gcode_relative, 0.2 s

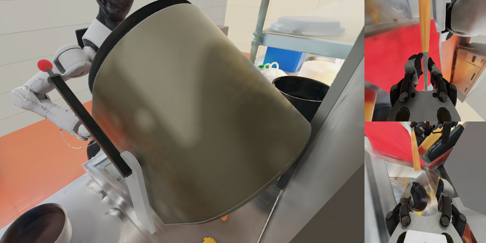R 271 -145 240, 65 75 -8, 52 -36 78, 57. L 333 107 248, -49 -16 -86, -87 16 47, 11. Camera 919 -544 846, -52 60 -60, 76 65 0

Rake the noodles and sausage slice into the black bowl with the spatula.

T1 G91 G1 X-17.8 Y19.5 Z2.3 A-4.2 B-4.4 C4.5 S57.8
T2 G91 G1 X0.0 Y0.0 Z0.0 A0.0 B0.0 C0.0 S0.0
